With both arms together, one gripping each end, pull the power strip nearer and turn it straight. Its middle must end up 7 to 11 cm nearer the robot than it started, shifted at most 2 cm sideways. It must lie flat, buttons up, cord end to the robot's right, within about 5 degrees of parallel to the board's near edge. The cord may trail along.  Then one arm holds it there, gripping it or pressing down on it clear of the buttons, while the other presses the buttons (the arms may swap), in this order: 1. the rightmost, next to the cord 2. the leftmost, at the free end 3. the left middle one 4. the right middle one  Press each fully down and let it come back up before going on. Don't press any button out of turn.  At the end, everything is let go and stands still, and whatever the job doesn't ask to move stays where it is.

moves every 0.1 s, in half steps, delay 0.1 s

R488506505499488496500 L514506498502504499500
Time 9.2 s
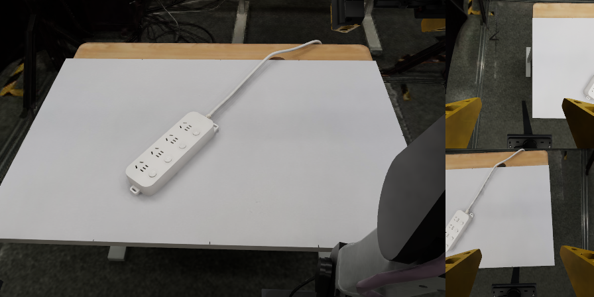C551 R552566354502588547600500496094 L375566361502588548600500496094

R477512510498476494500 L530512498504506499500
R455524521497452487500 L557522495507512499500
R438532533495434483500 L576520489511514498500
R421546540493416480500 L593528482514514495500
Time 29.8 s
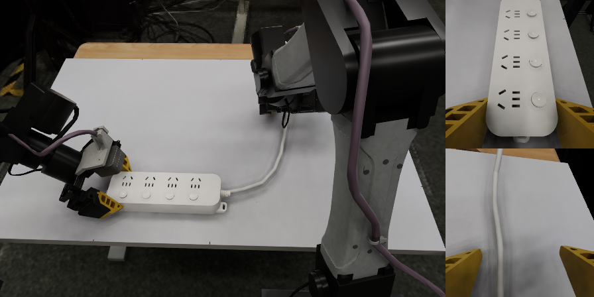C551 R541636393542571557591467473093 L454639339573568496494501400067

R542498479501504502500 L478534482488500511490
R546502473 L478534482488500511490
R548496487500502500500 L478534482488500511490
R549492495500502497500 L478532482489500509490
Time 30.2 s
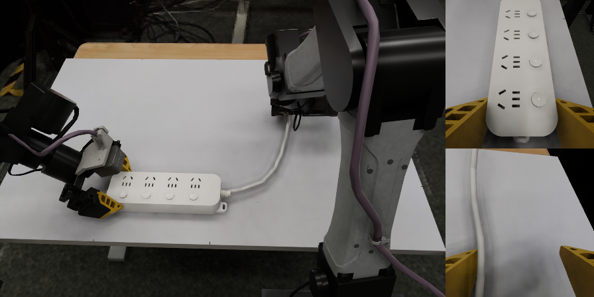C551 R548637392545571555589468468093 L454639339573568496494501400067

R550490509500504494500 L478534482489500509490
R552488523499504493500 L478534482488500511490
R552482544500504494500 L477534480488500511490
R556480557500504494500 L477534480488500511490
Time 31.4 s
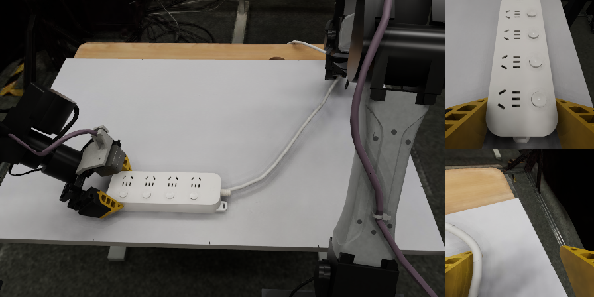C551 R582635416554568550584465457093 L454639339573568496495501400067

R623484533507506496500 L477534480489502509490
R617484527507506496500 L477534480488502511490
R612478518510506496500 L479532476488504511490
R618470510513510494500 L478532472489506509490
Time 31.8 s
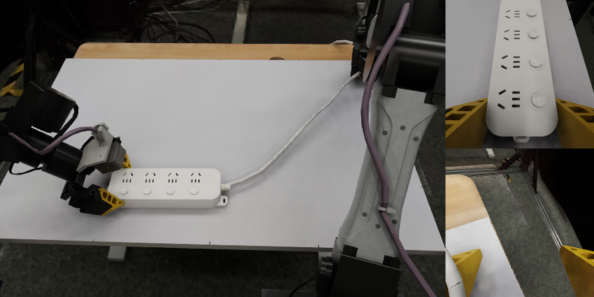C551 R599637421554568549583466456093 L453639341573568499498501400067

R625470494513514494500 L478532466488508508490
R624474484512516495500 L478534466488508508490
R608482477509512495500 L477534467488508508490
R588490479506508498500 L478534466488508508490
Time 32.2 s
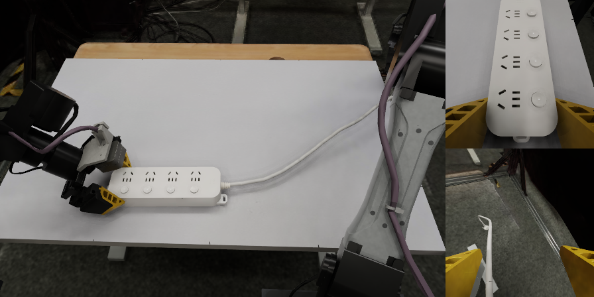C551 R620634418561564546577466445093 L453639341573568499498501400067

R566490466503504497500 L478534466488508508490
R554488452502502499500 L478534466489508509490
R530492434501492502500 L477534467488508508490
R505498415498484507500 L477534467488508508490
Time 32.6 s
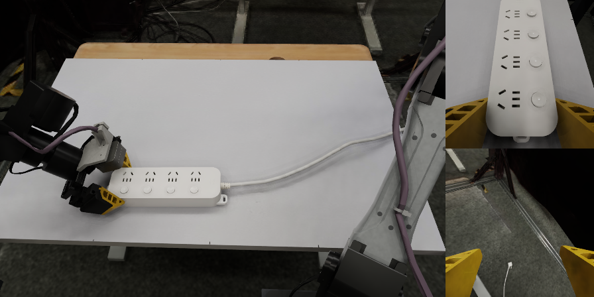C551 R634633411566562543572467438093 L453639341573568499498501400067

R487484416502466514500 L477534467489508509490
R481466427509452519500 L478534466487508509490
R456466441511432528500 L478532466487506509490
R428476452510416536500 L478532469489506509490
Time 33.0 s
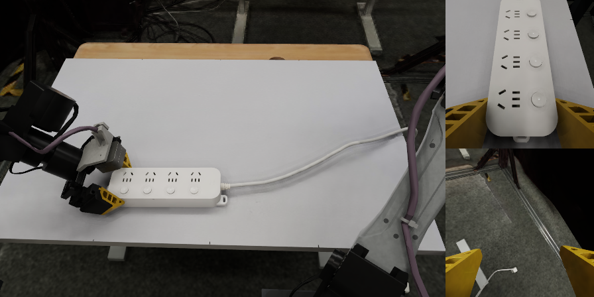C551 R636636394555569547580473446093 L453639341573568498497501400067

R399464479512402535500 L478534469489506509490
R384442504518392529500 L478534469489506509490
R364418521521386524500 L478534469488506511490
R358394535526384517500 L478534469488506511490
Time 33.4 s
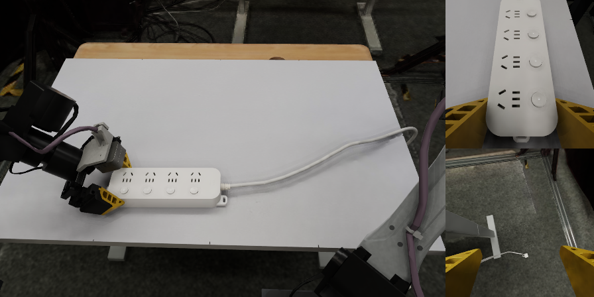C551 R625638384515580558598496481093 L453639341573568498497501400067

R341394525531390508500 L478532469489506509490
R327410506531400502500 L478532469489506509490
R314428483528410499500 L478534469489506509490
R310440463526416499500 L478534469489506509490
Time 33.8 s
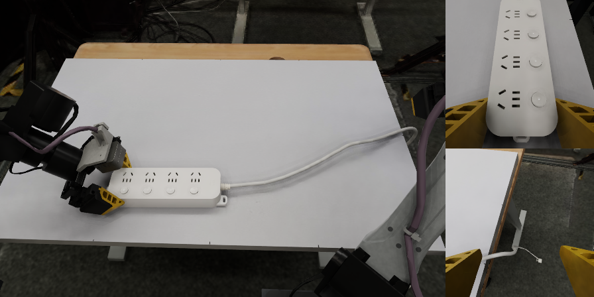C551 R603629383476577559596508528093 L453639341573568498497501400067

R314452446523424499460 L478534469488506511490
R318458436523428499460 L478534469488506511490
R313464427521432500460 L478532469489506509490
R311468424520432501460 L478532469489506509490
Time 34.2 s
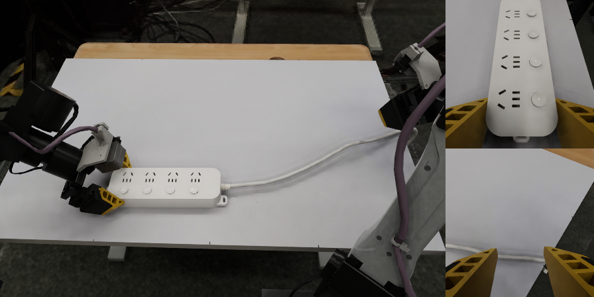C551 R576624373456575549579507560049 L453639341573568498497501400067

R307474420517432504460 L478532469489506509490
R306480415515430505476 L478534469489506509490
R318488421514432504494 L478534469489506509490
R329492427513434502500 L478534469488506511490
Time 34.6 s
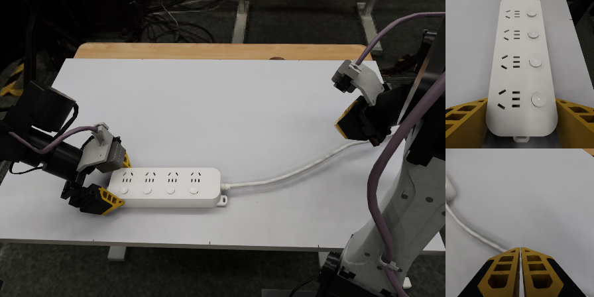C551 R547622361442575533554504584000 L453639341573568498497501400067

R328494423510436505500 L478534469489506509490
R323494414507438508500 L478532469489506509490
R326496411504450507500 L478534469488506511490
R334496417502462509500 L478534469489506509490
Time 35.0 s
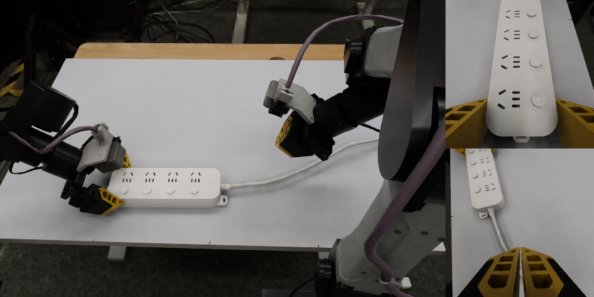C551 R515622348434575512516498599000 L453639341573568498497501400067

R352500425494480508500 L478532469489506509490
R370508434488490508500 L478534469488506511490
R400516441484500506500 L478534469489506509490
R424522447481504503500 L478532469489506509490
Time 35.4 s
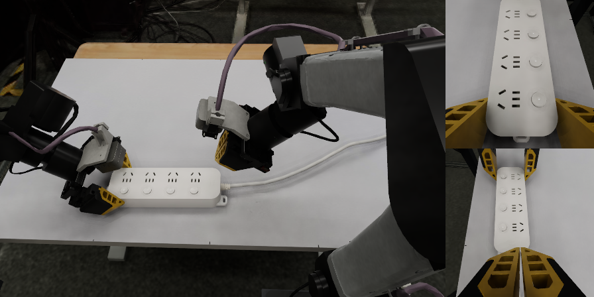C551 R494622342432573506502493600000 L453639341573568498497501400067

R451524453483506502500 L478534469488506511490
R466524458486506502500 L478534469489506509490
R483520462489504502500 L478532469489506509490
R491514468490500501500 L478534469488506511490
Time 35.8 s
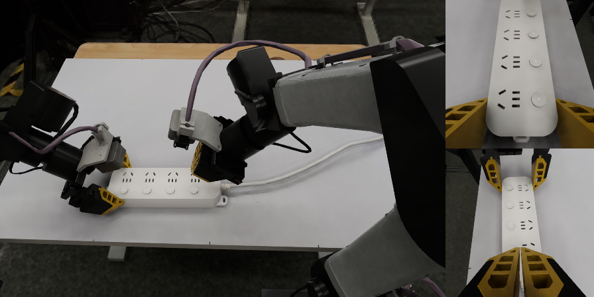C551 R485624339432573506505497600000 L453639341573568498497501400067

R495508473493498504500 L478534469489506509490
R495504473495496504500 L478532469489506509490
R495504473495496504500 L478534469488506511490
R495504473495494504500 L478534469489506509490
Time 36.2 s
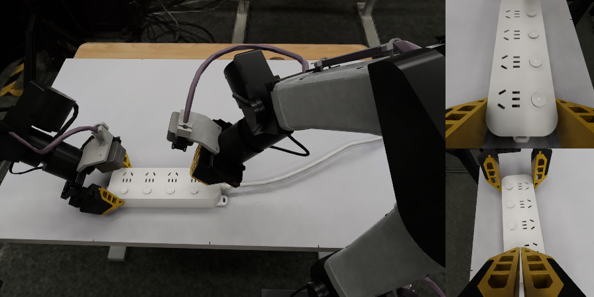C551 R485625339433574506508499600000 L453639341573568498497501400067

R495504473495494504500 L478532469489506509490
R495504473495494504500 L478534469489506509490
R495504473497494505500 L478532469489506509490
R495504473495494504500 L478534469488506511490
R495504473495494504500 L478534469489506509490
R495504473495494504500 L478532469489506509490
R495504473495494504500 L478532469489506509490
R495504473497494505500 L478534469488506511490
R493500477498494504500 L478534469489506509490
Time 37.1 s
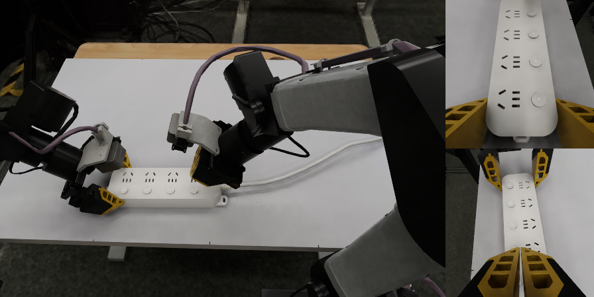C551 R485626338433574505507500600000 L453639341573568498497501400067

R492496485500496506500 L478532469489506509490
R494494490500496506500 L478534469489506509490
R494494490500496506500 L478534469489506509490
R494494490500496506500 L478534469488506511490
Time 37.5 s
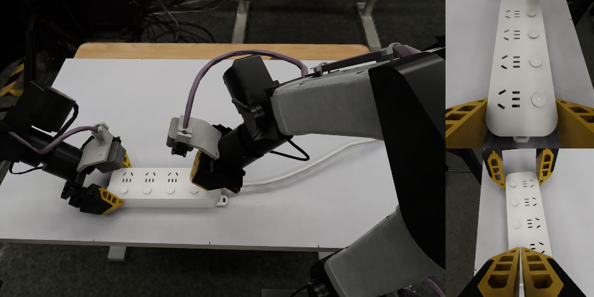C551 R485626336433574504507500600000 L453639341573568498497501400067

R494494490500496506500 L478534469488506511490
R494494490500496506500 L478532469489506509490
R494494490500496506500 L478532469489506509490
R494496490500496506500 L478534469489506509490
R495496491 L478534469489506509490
R498498494 L478534469488506511490
R499498496 L478534469488506511490
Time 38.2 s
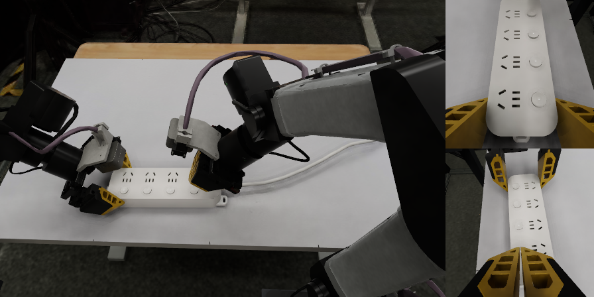C551 R484626336432573504506501600000 L453639341573568498497501400067

R499498496 L478532469489506509490
R495502507501492502500 L478532469489506509490
R490508516503486503500 L478534469489506509490
R494524505498488501500 L478534469489506509490
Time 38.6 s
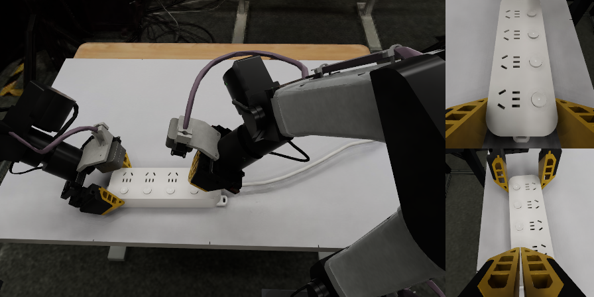C551 R484626335431573502505501600000 L453639341573568498497501400067

R499534498497492500500 L478534469488506511490
R499532498 L478534469488506511490
R505540493 L478532469489506509490
R509544489495498497500 L478532469489506509490
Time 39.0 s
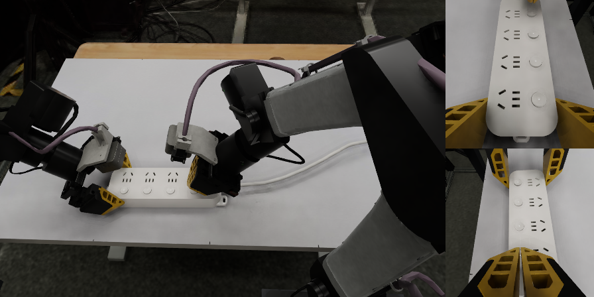C551 R483631336431572500501501600000 L453639341573568498497501400067

R512542489495498497500 L478534469489506509490
R522544489491500489500 L478534469489506509490
R532550485487502479500 L478534469488506511490
R532546485487502479500 L478534469489506509490
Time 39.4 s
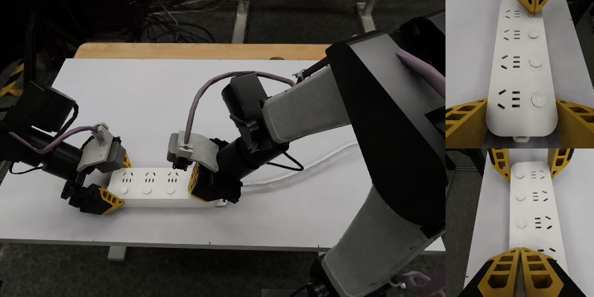C551 R483634335431572499500502600000 L453639341573568498497501400067

R530544489490504480500 L478532469489506509490
R529544488491504481500 L478534469488506511490
R529544488491504481500 L478534469489506509490
R529544488491504481500 L478532469489506509490
R529544488491504481500 L478534469488506511490
R529544488491504481500 L478534469488506511490
R529544488491504481500 L478532469489506509490
R521524484494504487500 L478532469489506509490
R510504481498504494500 L478534469489506509490
R502478496503502500500 L478534469489506509490
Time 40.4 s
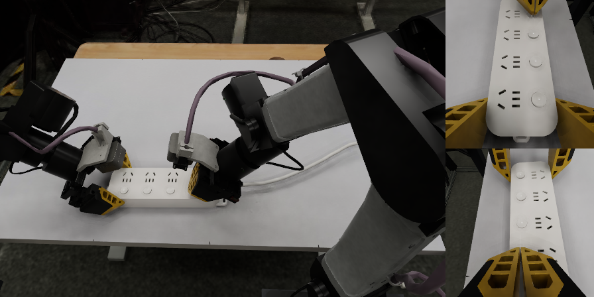C551 R484634335431572498500503600000 L453639341573568498497501400067

R491454514508502503500 L478534469488506511490
R512460535505500503500 L478534469488506511490
R532468552 L478532469489506509490
R543484558508500503500 L478532469489506509490
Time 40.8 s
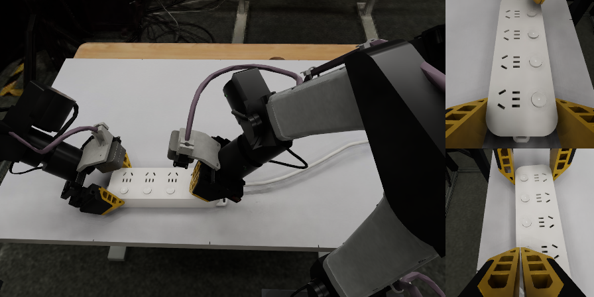C551 R485630334431573498502504600000 L453639341573568498497501400067

R542500554508496503500 L478534469489506509490
R527520527505494503500 L478534469489506509490
R514534509505492503500 L478534469488506511490
R507538499503494500500 L491506489496504501490
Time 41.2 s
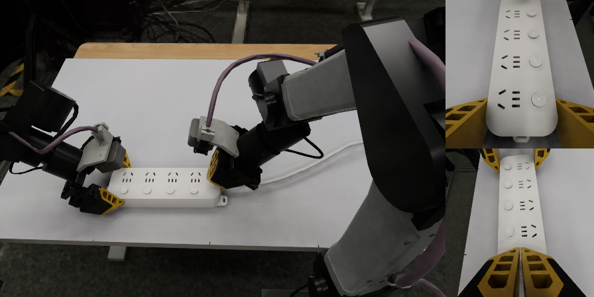C551 R491632340431572500503503600000 L453639341573568498497501400067

R512544487495498497500 L505478512505502493490
R525548483488500486500 L505474512505502493490
R537556481484502476500 L505472509505502493490
R538556483486504475500 L508446512508504493522
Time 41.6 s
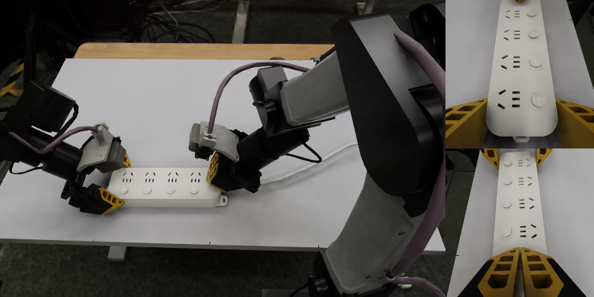C551 R491634340430571499500502600000 L453639341573568498497501400067

R535554485487504474500 L509420513509504492522
R536554484487504474500 L516400518512504492513
R536554484489504475500 L521394524516502491500
R536554484489504475500 L522412516513500494500
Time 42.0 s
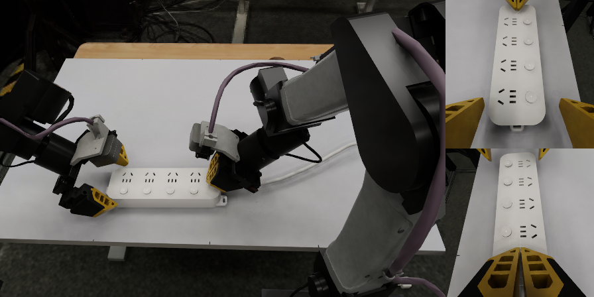C551 R491634340429571498500503600000 L452632340571570497497498400087

R536554484487504474500 L521430506510500496500
R536554484487504474500 L521448497506500498460
R536554484489504475500 L521454497506498498460
R536554484489504475500 L516472494503498497460
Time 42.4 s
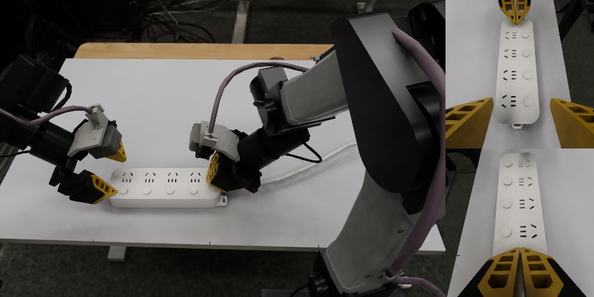C551 R491634340429571498500503600000 L454627339570572498497501400057

R536554484487504474500 L511484491502498496460
R536554484487504474500 L508502493499498498464
R536554484487504474500 L502518490494498500484
R536554484489504475500 L501526492493498501500
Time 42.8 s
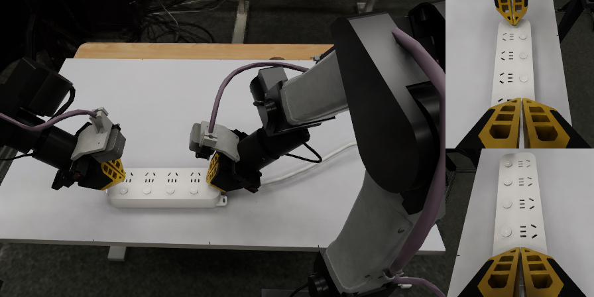C551 R491634340429571498500503600000 L455627337569572499497501400000

R536554484489504475500 L499534493493500501500
R536554484487504474500 L496534490494500502500
R536554484487504474500 L494532490493500504500
R536554484489504475500 L482536486489498512500
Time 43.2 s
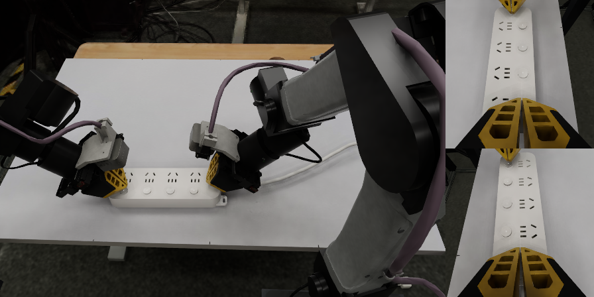C551 R491634340429571498500503600000 L455634337567574498498500400000

R536554484489504475500 L475542484486496520500
R536554484487504474500 L475538484487496519500
R536554484487504474500 L478534487488496516500
R536554484487504474500 L480534486489496515500
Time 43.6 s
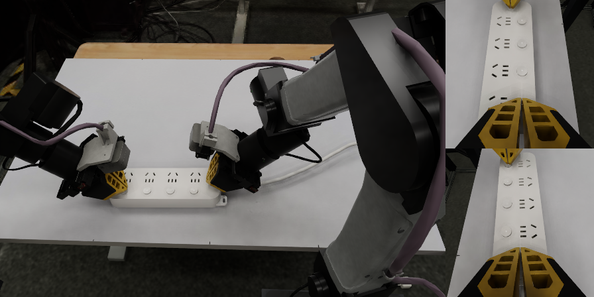C551 R491634340429571498500503600000 L455634337567574498498499400000

R536554484489504475500 L480534486489496515500
R535552485489504475500 L480534486489496515500
R536554484487504474500 L478534487489496515500
R536554484489504475500 L478534487489496515500
R536554484489504475500 L480534486489496515500
R536554484487504474500 L479510492497498505500
R536554484487504474500 L480486499502498496500
R536554484489504475500 L494456511508500491500
R536554484489504475500 L511426522512502484500
R536554484487504474500 L546436518509502486500
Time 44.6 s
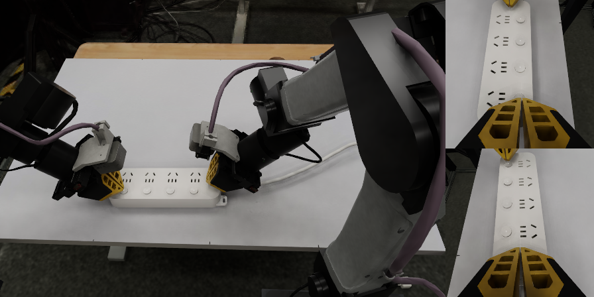C551 R491634340429571498500503600000 L453633336567575498499498400000

R536554484487504474500 L577444515504502489500
R536554484489504475500 L587462508501502492500
R536554484489504475500 L585480508498498494500
R536554484487504474500 L545508503496496498500
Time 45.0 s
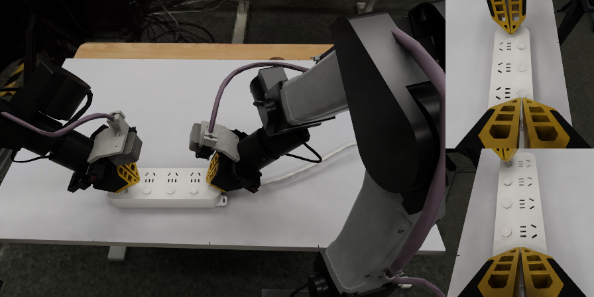C551 R491634340429571498500503600000 L463628336569573498496501400000

R536554484487504474500 L514526498496496501500
R536554484489504475500 L496532498494496502500
R536554484489504475500 L489538491492496507500
R536554484487504474500 L482540489489496512500
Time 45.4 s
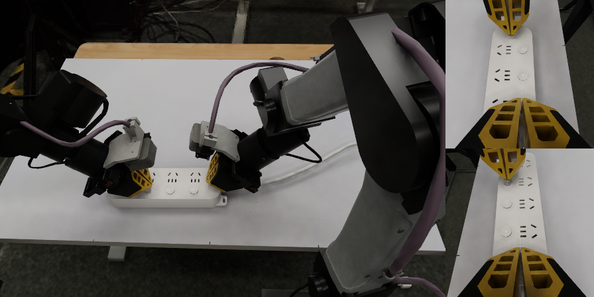C551 R491634340429571498500503600000 L466633336568573499498500400000

R536554484487504474500 L477540489487496519500
R536554484489504475500 L478536490489496518500
R536552484489504475500 L482532492489496515500
R536554484487504474500 L482532492491496514500
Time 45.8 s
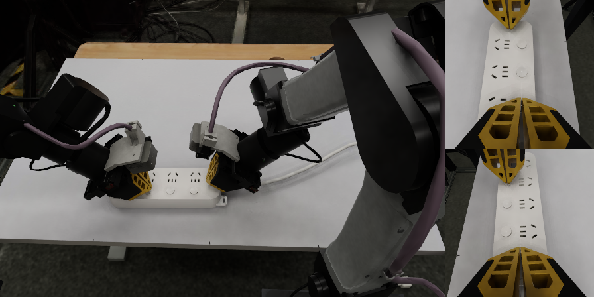C551 R491634340429571498500503600000 L465634336567574498498499400000

R536554484487504474500 L482532492491496514500
R536554484489504475500 L481534490491496514500
R535554485489504475500 L481532490491496514500
R536554484487504474500 L481532490491496514500
R536554484487504474500 L482532492491496514500
R536554484489504475500 L479510494497498505500
R536554484489504475500 L479486497500500497500
R536554484487504474500 L494456508505502490500
R536554484487504474500 L513426518510502484500
R536554484489504475500 L546436516507502486500
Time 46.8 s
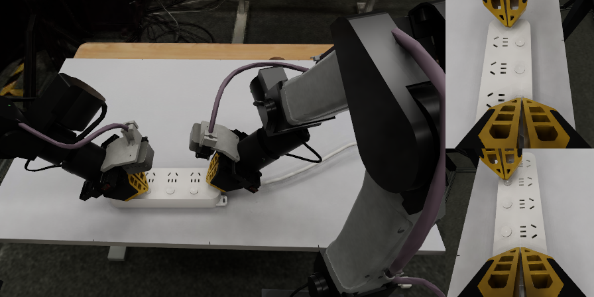C551 R491634340429571498500503600000 L464633336567575498499499400000

R536554484489504475500 L573448510503502492500
R536554484487504474500 L585462508502502493500
R536554484487504474500 L580482506
R536554484487504474500 L542510503496496498500
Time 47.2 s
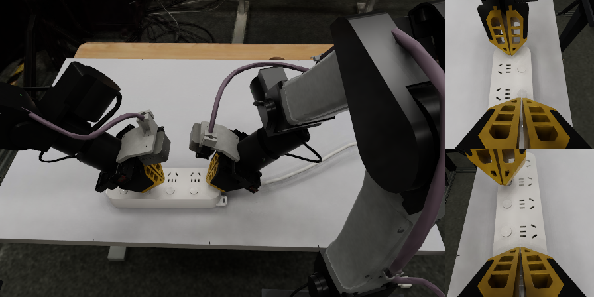C551 R491634340429571498500503600000 L473628336568573498497501400000

R536554484489504475500 L516526500494496500500
R535554485489504475500 L497532497494496502500
R536554484487504474500 L488542492492498507500
R536554484487504474500 L481544490491496514500
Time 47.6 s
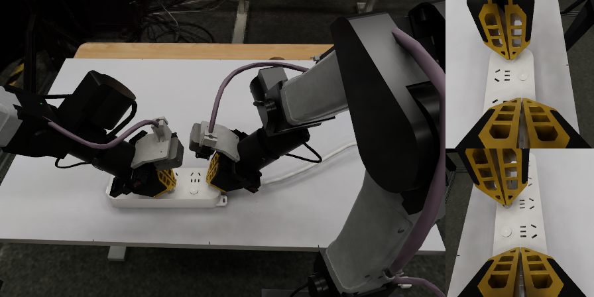C551 R491634340429571498500503600000 L476633336568573499498500400000

R536554484489504475500 L475546490489496521500
R536554484489504475500 L475542490489496521500
R536554484487504474500 L479538492490496516500
R536554484487504474500 L479538492492496515500
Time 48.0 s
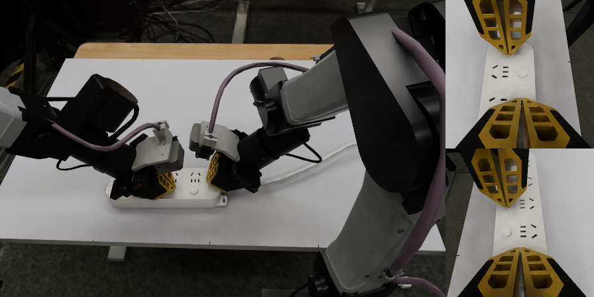C551 R491634340429571498500503600000 L476634336567574498498499400000

R536554484489504475500 L479538492492496515500
R536554484489504475500 L479538492492496515500
R536554484487504474500 L479538492492496515500
R536554484487504474500 L479538492492496515500
R536554484489504475500 L479538492492496515500
R536552484489504475500 L494508500497498505500
R536554484487504474500 L511476506502500496500
R536554484487504474500 L518448511504500489500
R536554484489504475500 L525422513507502483500
R523522501497502484500 L513402518510502484500
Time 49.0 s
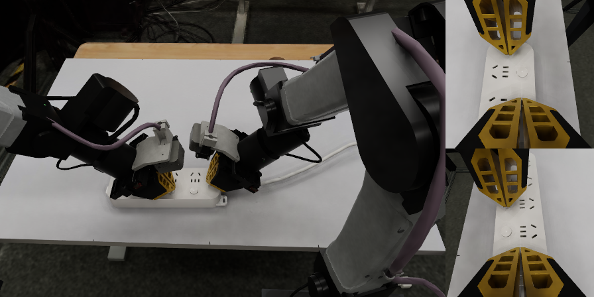C551 R491634340429571498500503600000 L476633336566575498499499400000

R507492517506502495500 L503388521510502484500
R504470523509500498500 L492378518510504484540
R500450527514500501500 L482374516508506482540
R508422530515500502500 L472380511508506482540
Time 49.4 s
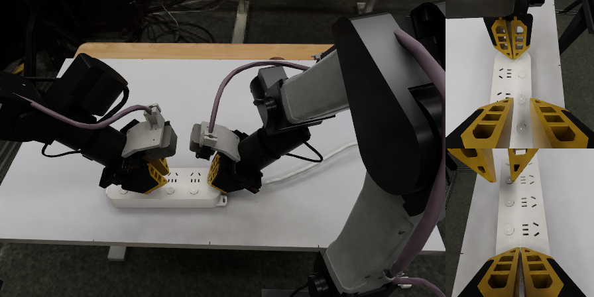C551 R492633339430572497500504600000 L473624336566575499499499400028

R519404528515500502500 L468386509508508482540
R539396527515500502540 L467398508508508482540
R554396525517500504540 L470408508510508484525
R559408525517498504540 L477420507510508484510
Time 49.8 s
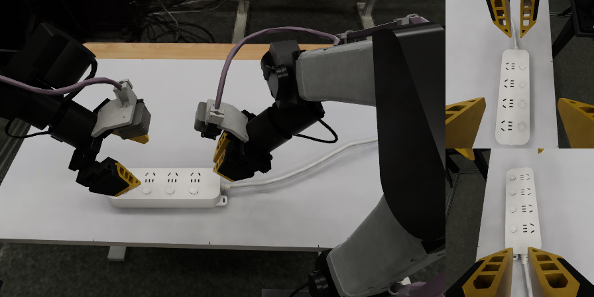C551 R496620339431572498502505600027 L465614337567574499500499400088

R557422525520496504540 L484426506510508484500
R545446524517494504540 L491436505508508485500
R537462521517492504526 L497440505508508485500
R519484513511494501511 L501470502502504490500
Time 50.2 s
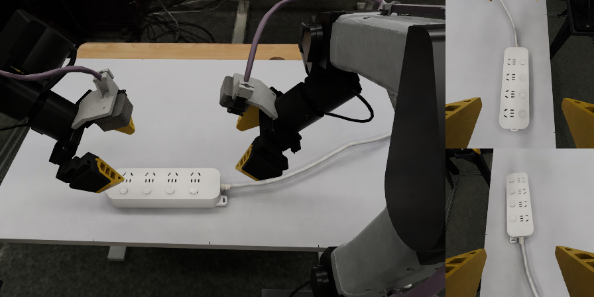C551 R505610340430572500504503600086 L461610337567574500499500400093

R510500505506496498500 L505498496497502497500
R503502503 L505498496
R504502502 L503498497
R505502503 L502498496
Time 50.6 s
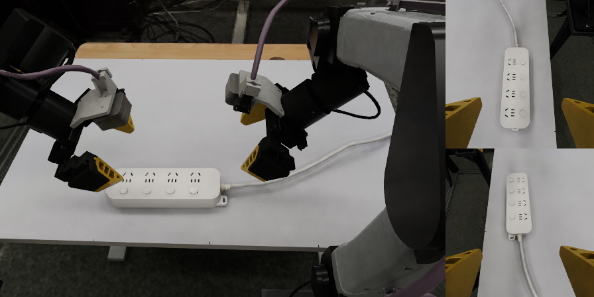C551 R506609341430572501502501600093 L461610337568574500499500400093

R505502503 L502496496
R505502503 L502496496
R505502503 L502496496
R505502503 L500496497
R505502503 L502496496
R504500502 L502496496
L502496496
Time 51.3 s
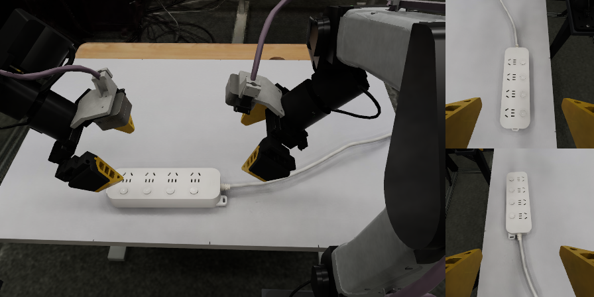C551 R507610341431572501502501600093 L461610337568574500499500400093

L502496496
L502496496
L500496497
L502496496
L500496497
L500496497
L500496497
L500498497
L500496497
hold
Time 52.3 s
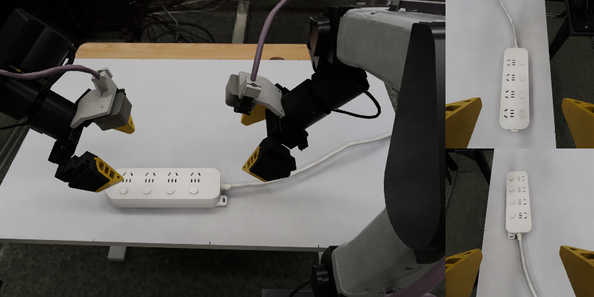C551 R507610341431572501501500600093 L461609337568573499499500400093

hold
hold
hold
hold
hold
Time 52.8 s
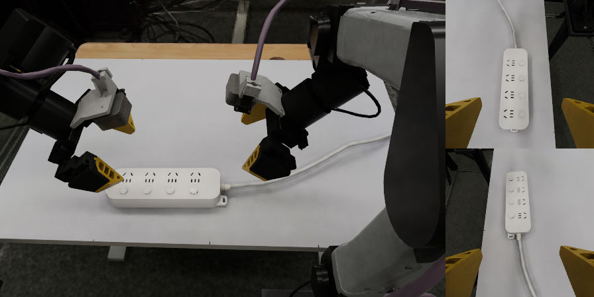C551 R507610341431572501501500600093 L461609337568573498498500400093

hold
hold
hold
hold
